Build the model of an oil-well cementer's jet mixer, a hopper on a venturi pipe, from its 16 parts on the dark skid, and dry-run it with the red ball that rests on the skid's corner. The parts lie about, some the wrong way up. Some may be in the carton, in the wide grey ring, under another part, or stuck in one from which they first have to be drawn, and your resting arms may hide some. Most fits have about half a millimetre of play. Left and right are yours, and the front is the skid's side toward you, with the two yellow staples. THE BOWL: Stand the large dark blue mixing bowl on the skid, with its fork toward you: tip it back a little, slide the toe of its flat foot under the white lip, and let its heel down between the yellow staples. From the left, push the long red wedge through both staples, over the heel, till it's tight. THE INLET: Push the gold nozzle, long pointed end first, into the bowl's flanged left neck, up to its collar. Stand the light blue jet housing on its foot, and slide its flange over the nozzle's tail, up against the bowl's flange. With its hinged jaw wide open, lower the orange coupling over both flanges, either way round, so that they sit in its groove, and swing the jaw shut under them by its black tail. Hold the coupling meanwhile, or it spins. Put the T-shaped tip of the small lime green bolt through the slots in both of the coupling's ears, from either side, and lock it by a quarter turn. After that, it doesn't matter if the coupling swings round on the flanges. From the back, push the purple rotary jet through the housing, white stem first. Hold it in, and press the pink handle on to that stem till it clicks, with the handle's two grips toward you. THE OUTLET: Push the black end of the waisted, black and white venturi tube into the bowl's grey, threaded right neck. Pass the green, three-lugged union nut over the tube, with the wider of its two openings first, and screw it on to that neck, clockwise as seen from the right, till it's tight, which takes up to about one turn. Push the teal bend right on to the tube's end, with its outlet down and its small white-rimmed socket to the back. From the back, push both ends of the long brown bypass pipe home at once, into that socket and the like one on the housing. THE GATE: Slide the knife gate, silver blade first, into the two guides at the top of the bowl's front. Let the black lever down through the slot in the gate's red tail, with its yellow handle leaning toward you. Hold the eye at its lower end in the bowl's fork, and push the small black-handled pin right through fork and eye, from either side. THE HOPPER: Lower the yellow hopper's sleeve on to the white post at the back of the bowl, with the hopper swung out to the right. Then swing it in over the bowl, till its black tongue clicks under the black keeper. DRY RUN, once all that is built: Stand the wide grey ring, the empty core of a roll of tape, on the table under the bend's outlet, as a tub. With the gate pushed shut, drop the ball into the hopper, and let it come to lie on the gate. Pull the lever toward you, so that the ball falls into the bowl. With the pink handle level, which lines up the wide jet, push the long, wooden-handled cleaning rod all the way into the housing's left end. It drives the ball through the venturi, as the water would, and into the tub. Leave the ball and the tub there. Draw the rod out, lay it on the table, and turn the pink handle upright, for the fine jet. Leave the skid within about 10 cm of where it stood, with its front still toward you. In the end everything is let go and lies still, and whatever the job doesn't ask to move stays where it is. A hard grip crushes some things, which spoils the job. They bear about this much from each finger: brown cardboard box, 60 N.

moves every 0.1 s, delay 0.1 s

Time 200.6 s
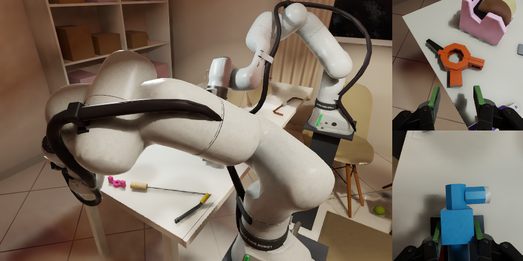C529 R511633479484589457405499532041e604526571 L378646452472571565590497543048e465541349

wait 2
R501500499503500499490
R501500499507500497490
R501500499507500497490
R500500500505500499490
R501500504504501500490
R501500508503501500490
